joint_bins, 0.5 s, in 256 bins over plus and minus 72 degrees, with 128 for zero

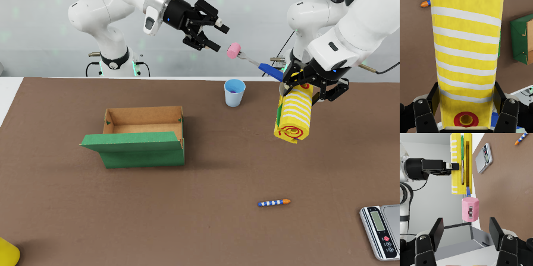R joints 35 -33 12 -143 102 159 -12, 362 18 369, 39 87 -31, -13 -28 -95, 66. L joints 12 1 -30 -93 -15 92 0, 526 208 321, -12 -26 -96, -22 -93 28, 69. Camera 1064 -33 896, -59 -1 -81, -1 100 0

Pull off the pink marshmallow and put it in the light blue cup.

127 133 130 131 133 128 123 191 127 128 129 128 128 128 128 84
